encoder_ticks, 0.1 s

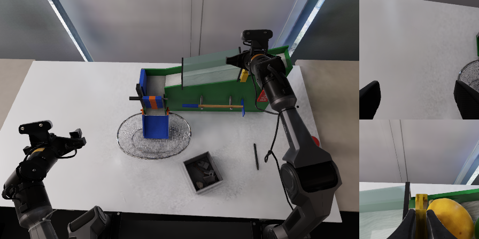R joints 17 109 -110 -15 43 19, 543 -184 322, 80 2 -59, 4 -100 2, 12. L joints 36 49 -41 -30 44 36, 243 391 266, 75 17 -64, 22 -97 0, 81. Camera 3 0 875, 46 5 -89, 6 -100 -2
2246,3289,802,1883,2540,2261,12,2461,2608,1581,1707,2546,2457,81

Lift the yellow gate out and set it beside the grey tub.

2246,3279,789,1880,2546,2259,0,2461,2608,1581,1707,2546,2457,81
